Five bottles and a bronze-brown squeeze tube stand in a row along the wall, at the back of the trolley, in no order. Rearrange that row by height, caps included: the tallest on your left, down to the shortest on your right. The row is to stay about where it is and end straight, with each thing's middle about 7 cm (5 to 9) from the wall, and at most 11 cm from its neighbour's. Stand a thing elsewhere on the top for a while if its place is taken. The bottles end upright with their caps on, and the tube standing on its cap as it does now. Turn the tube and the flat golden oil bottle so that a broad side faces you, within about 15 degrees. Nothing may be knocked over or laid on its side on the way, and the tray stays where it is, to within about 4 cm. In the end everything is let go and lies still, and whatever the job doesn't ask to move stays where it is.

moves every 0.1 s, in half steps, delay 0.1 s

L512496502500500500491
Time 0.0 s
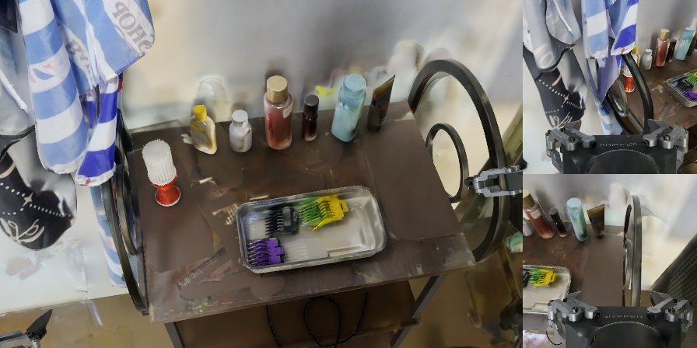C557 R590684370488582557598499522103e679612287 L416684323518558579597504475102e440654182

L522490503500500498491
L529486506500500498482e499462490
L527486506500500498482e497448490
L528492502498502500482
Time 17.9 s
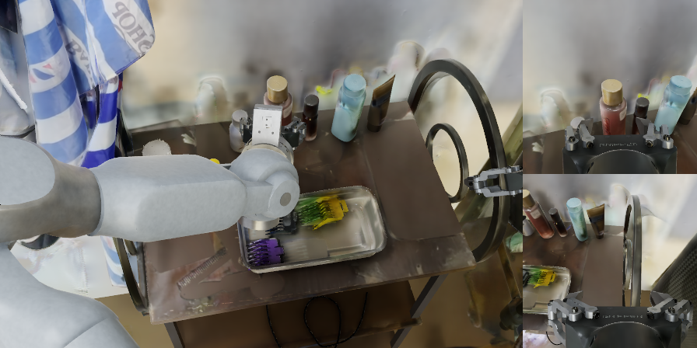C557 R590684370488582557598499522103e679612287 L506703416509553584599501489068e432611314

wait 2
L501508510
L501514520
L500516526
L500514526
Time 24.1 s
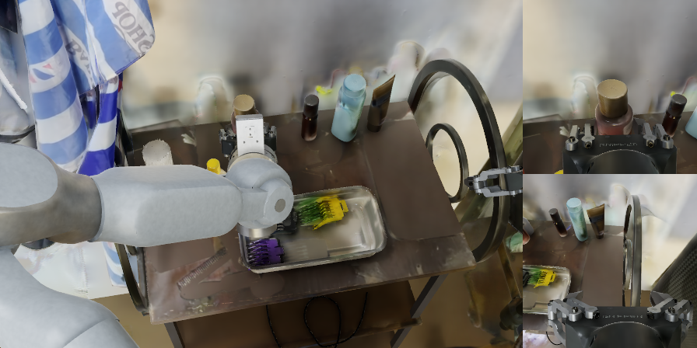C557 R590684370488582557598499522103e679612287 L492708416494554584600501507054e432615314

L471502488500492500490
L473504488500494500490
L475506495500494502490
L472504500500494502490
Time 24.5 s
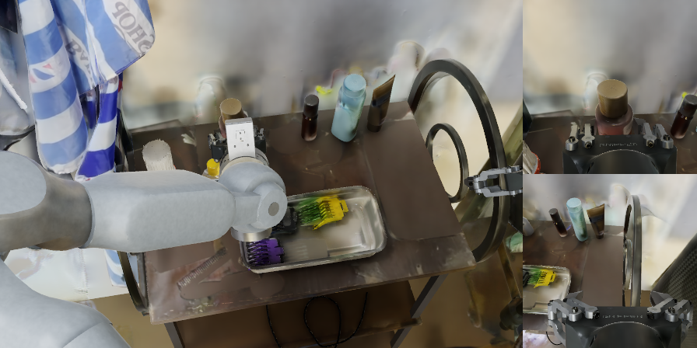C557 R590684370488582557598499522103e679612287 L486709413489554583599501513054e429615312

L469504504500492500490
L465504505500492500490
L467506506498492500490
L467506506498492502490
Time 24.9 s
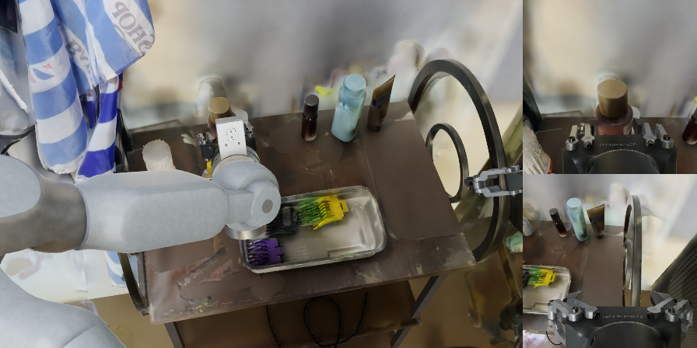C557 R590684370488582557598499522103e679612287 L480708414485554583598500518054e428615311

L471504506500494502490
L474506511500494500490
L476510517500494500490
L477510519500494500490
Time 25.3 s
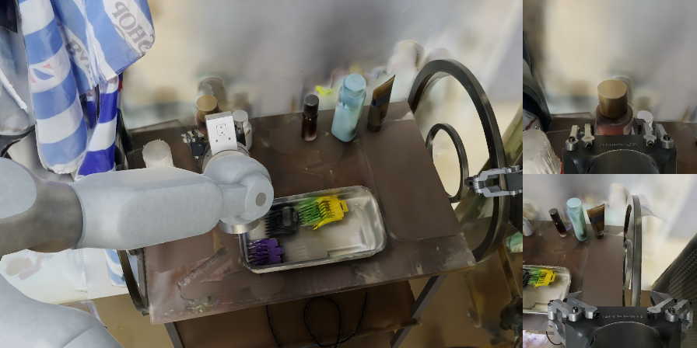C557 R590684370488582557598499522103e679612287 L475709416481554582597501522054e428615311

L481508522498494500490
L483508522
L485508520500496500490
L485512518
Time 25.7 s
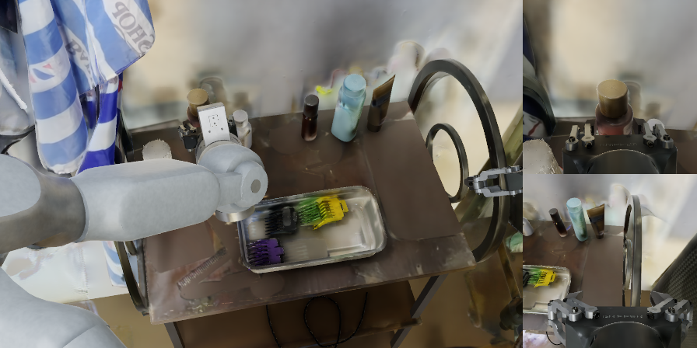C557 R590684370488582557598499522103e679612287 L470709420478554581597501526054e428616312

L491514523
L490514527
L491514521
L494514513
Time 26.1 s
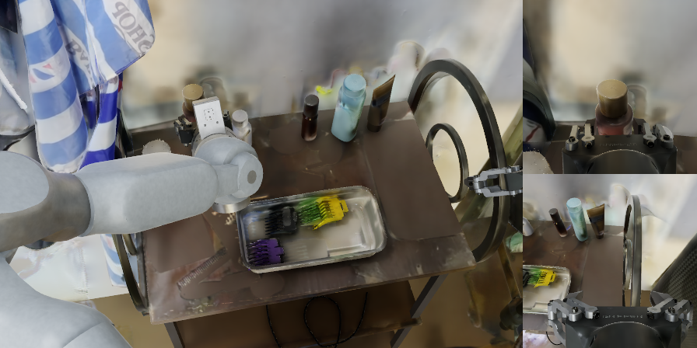C557 R590684370488582557598499522103e679612287 L468711425477554581596501527054e430618313

L499516510
L501516504
L502512500
L502508498500500500514
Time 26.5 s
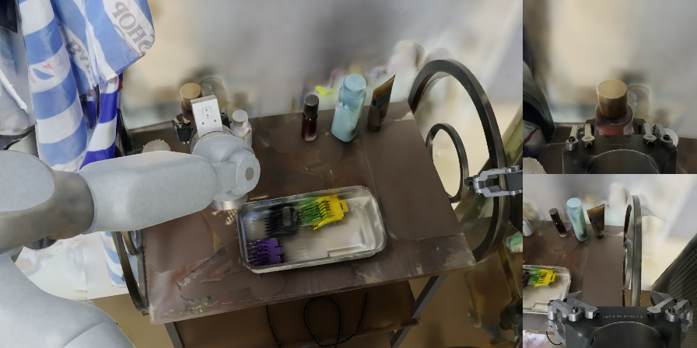C557 R590684370488582557598499522103e679612287 L467713427477554581596501527054e430619314

L504506501500500500511
L504506499498500502508
L503510496
L501510494
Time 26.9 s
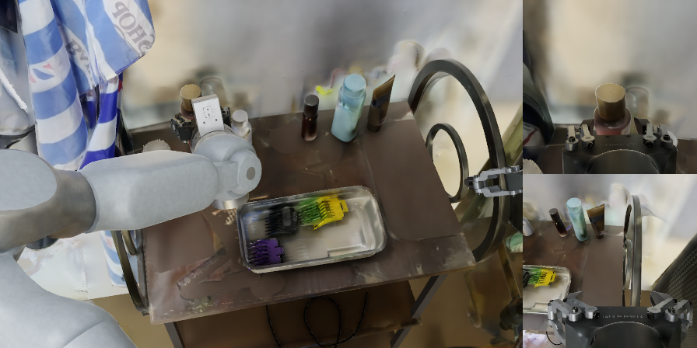C557 R590684370488582557598499522103e679612287 L467713427476553581596501527063e431619315

L499508496
L501508496
L501496490
L504484484
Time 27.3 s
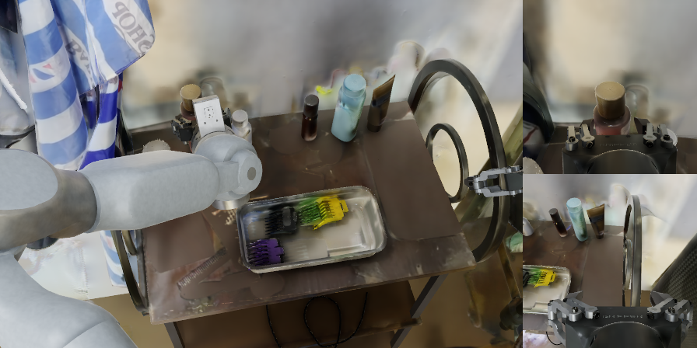C557 R590684370488582557598499522103e679612287 L468713427476554581596501527063e431619315

L504474484
L504480488
L503478490
L501472490
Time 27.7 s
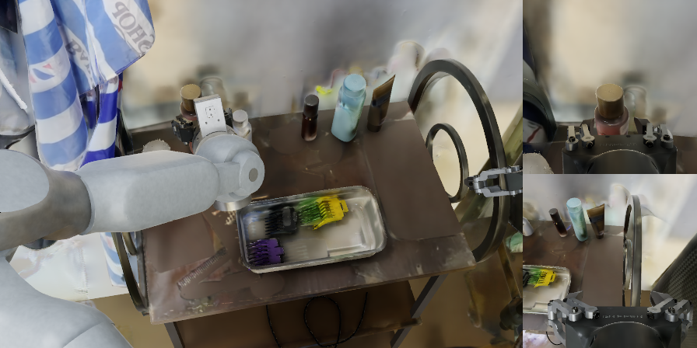C557 R590684370488582557598499522103e679612287 L468710424476554581596501527063e430617313

L501466492
L503466494
L505466495
L503466492
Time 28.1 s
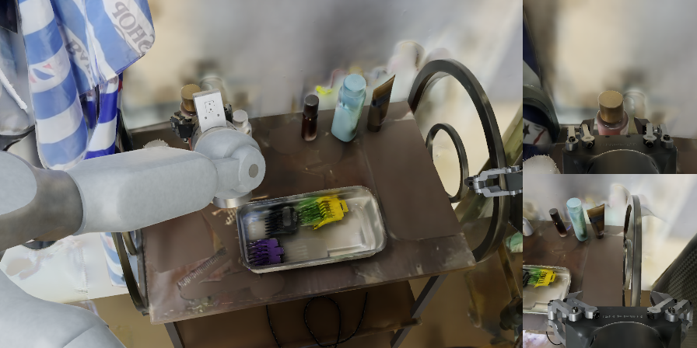C557 R590684370488582557598499522103e679612287 L468705423476554581596502527063e428614311

L503476494
L503476496
L503472496
L502464498
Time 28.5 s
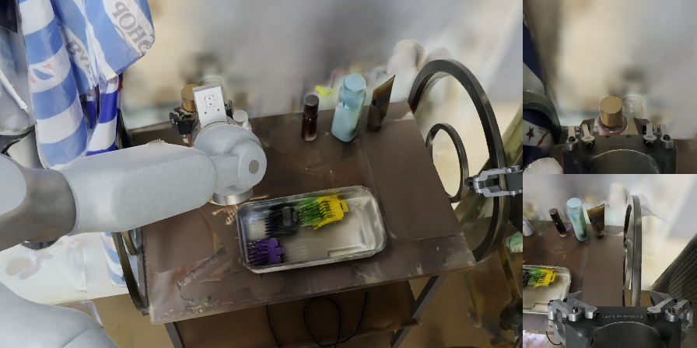C557 R590684370488582557598499522103e679612287 L469700421476554580596502527063e427612309

L502464498
L503464496
L503464496
L502470498
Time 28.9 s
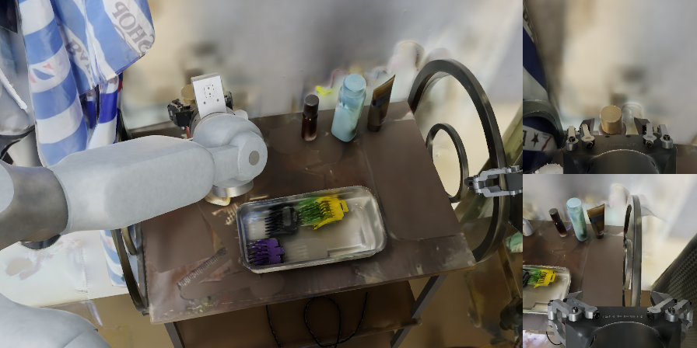C557 R590684370488582557598499522103e679612287 L469694420476554581596502527063e426609307

L502470498
L502468498
L502464498
L500464498
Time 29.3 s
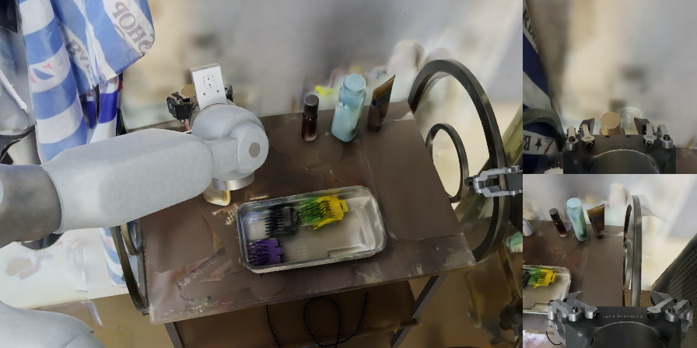C557 R590684370488582557598499522103e679612287 L469690420476554581596502527063e426607305

L500466498
L502478498
L502490500
hold
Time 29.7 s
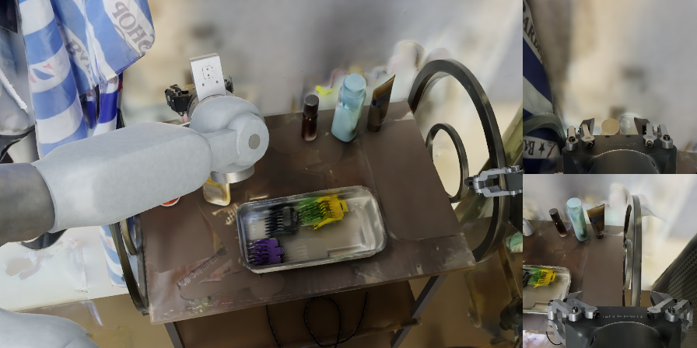C557 R590684370488582557598499522103e679612287 L470684420476554581596502527063e425605303

hold
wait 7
L502490498
L506480497500500498500
L519488496
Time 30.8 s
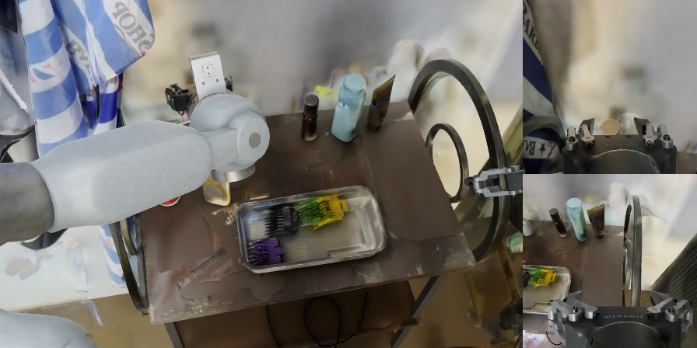C557 R590684370488582557598499522103e679612287 L470683419476554581596501528063e425605303

L523506493
L529516492500498500500
L519514493
L519516495
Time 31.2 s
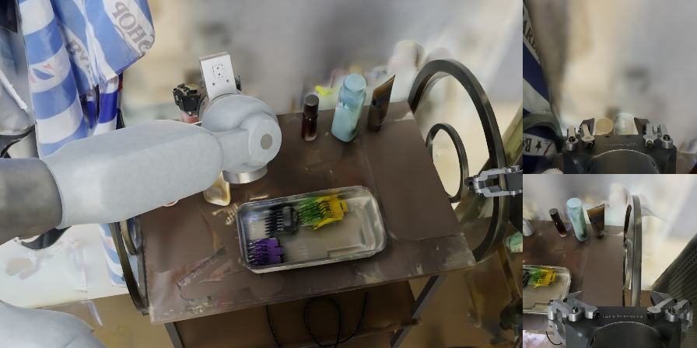C557 R590684370488582557598499522103e679612287 L474683418476554581596501529063e427605305

L517522494
L523528493
L521528495
L521528495500498500500
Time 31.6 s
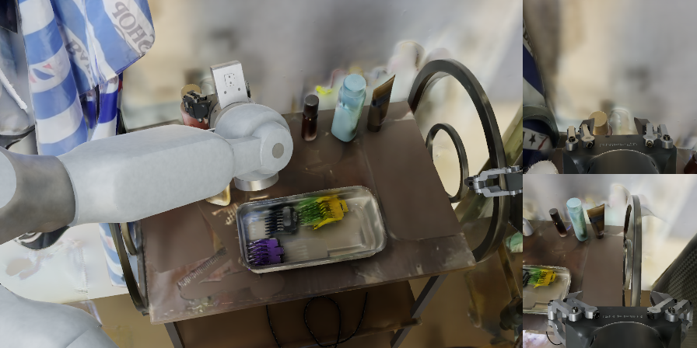C557 R590684370488582557598499522103e679612287 L477686417475554581596500529063e429605308

L521528493
L517520494
L513520496
L515524496500498500500
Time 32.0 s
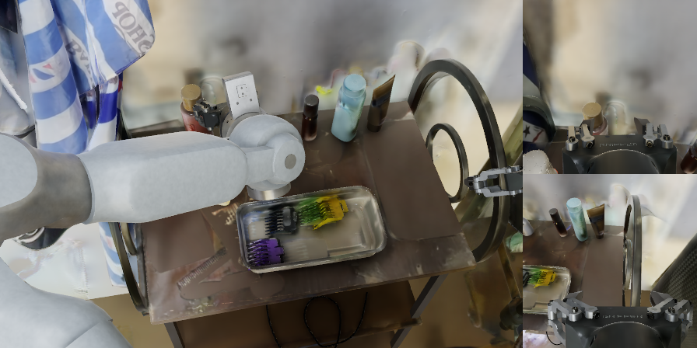C557 R590684370488582557598499522103e679612287 L480690416475554580595500530063e432607312

L519530495
L517528496
L517528496500498500500
L517530496
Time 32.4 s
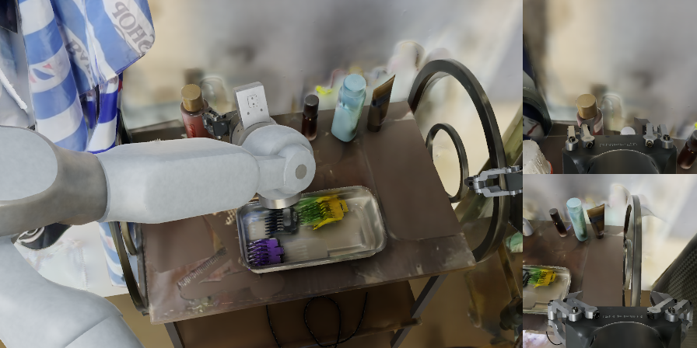C557 R590684370488582557598499522103e679612287 L483695416474554580595500531063e435609315

L517528494
L513526496500498502500
L513530496
L515532496
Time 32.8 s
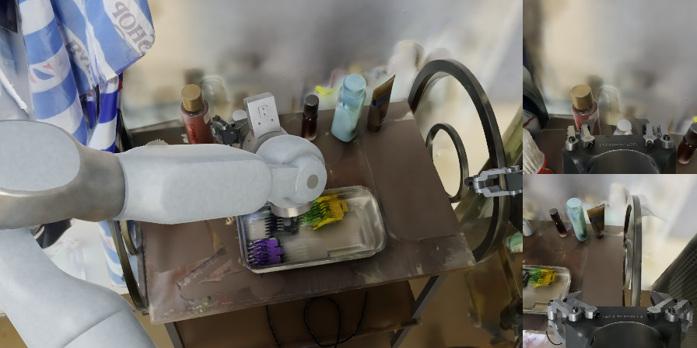C557 R590684370488582557598499522103e679612287 L487700415472554580595500532063e438611318

L511532495500498500500
L513532496
L513532496498498500500
L509530495
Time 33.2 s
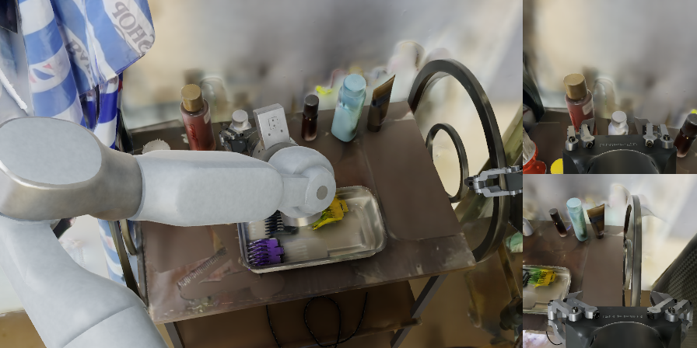C557 R590684370488582557598499522103e679612287 L489704414472553580594500533063e441614321

L508526497
L508526497500498500500
L506524497
L505524497
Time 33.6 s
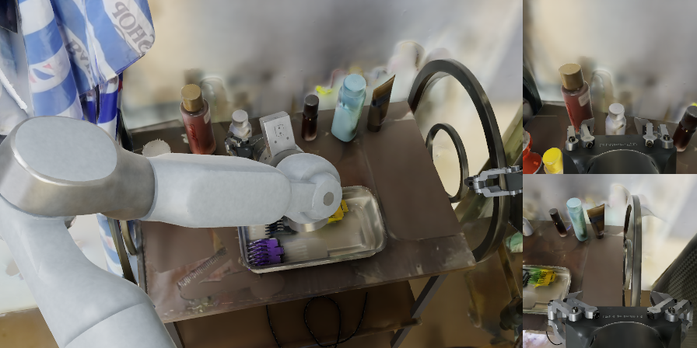C557 R590684370488582557598499522103e679612287 L491709413471554579594500535063e444616324

L502520498
L504520499
L504518499
L505516497
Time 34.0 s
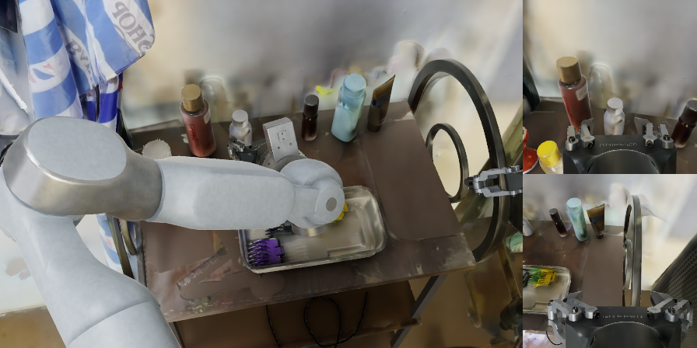C557 R590684370488582557598499522103e679612287 L492713413471554579594500535063e445618325

L503516496
L502514498500498502500
L500514498
L502514498
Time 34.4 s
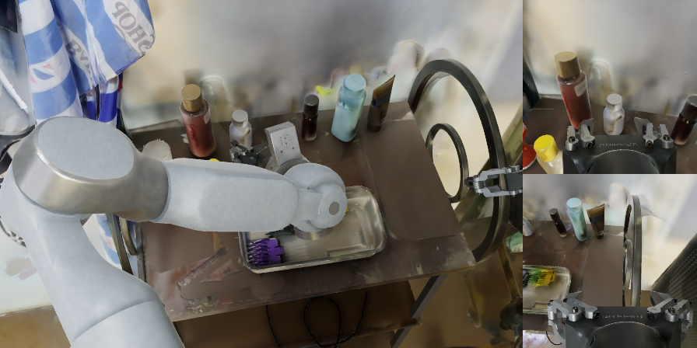C557 R590684370488582557598499522103e679612287 L493715413470554579594500535063e447620326

L500514498
L500516498
L500514500e498518502
L502516498e498518502
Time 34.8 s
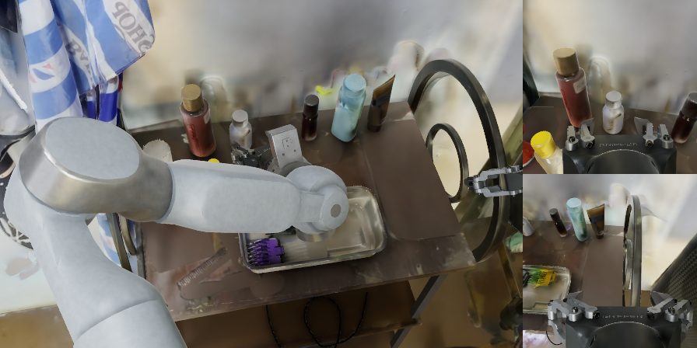C557 R590684370488582557598499522103e679612287 L493716413470554579593501536063e447621327

L502514498
L502512498
L502510500
L502508498
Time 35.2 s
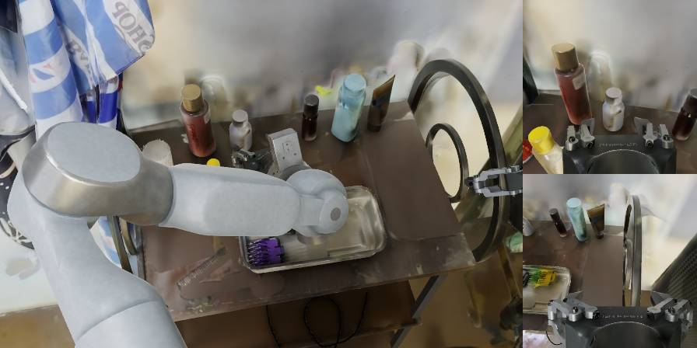C557 R590684370488582557598499522103e679612287 L493718413469554578593501536063e447623327

L502506500
L502504498
L502504498
L502504500
L502504500
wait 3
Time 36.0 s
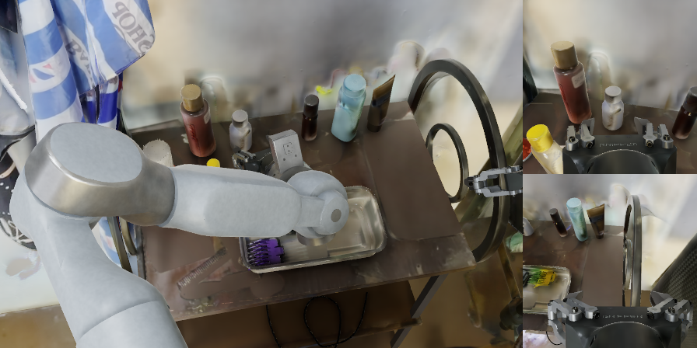C557 R590684370488582557598499522103e679612287 L493719413469554578593501536063e448624328

hold
L497508508
L494514517
L489518523
L489516523
L492512515
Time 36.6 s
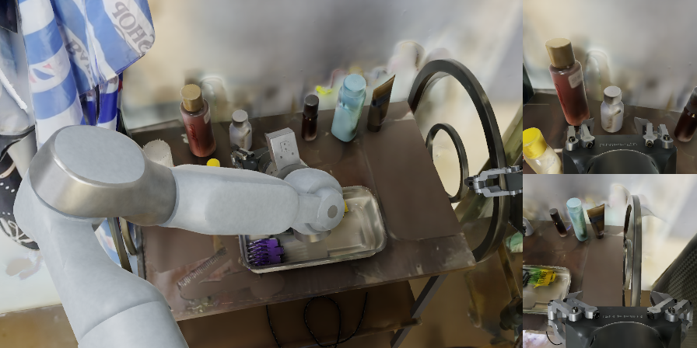C557 R590684370488582557598499522103e679612287 L492722416470554579593500535063e448625328

L492512515
L491516519
L489518521
L489518523
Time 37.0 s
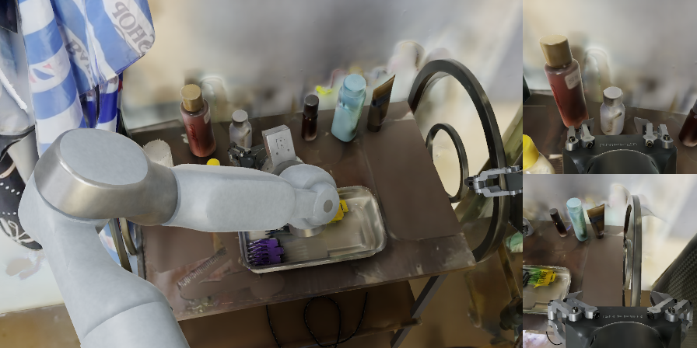C557 R590684370488582557598499522103e679612287 L491724420470554579594501535063e449628328

L489516521
L492510513
L494508513
L496510516e513498506
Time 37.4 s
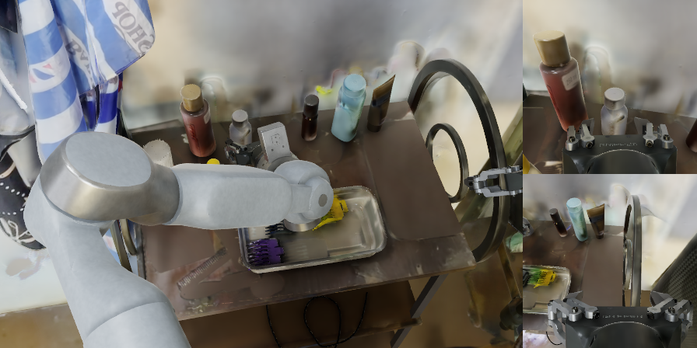C557 R590684370488582557598499522103e679612287 L489727423470554579593501536063e449630329

L492512515e513498506
L492506517
L492504515
L495506507
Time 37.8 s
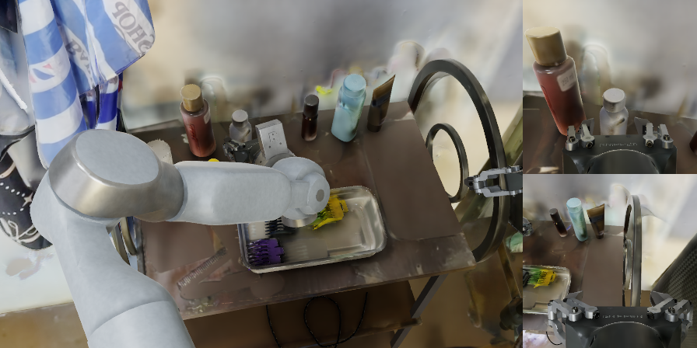C557 R590684370488582557598499522103e679612287 L488729426470554579593501536063e451630330

L497508506
L497508508
L497508510e513494506
L497506510e513492506
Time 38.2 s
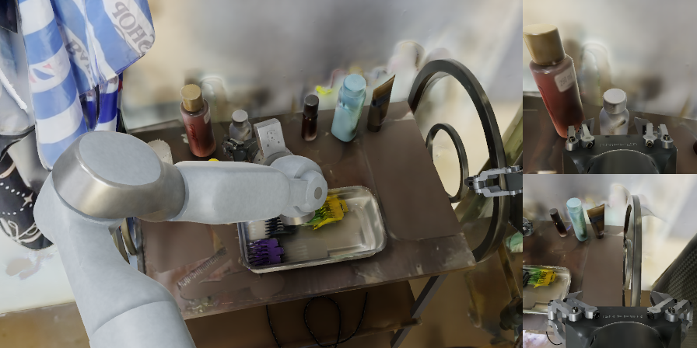C557 R590684370488582557598499522103e679612287 L488731428470554579593501536063e452631330

L497496508502500500491
L495496503502498500491
L498496502500498500482
L498498502500500500482
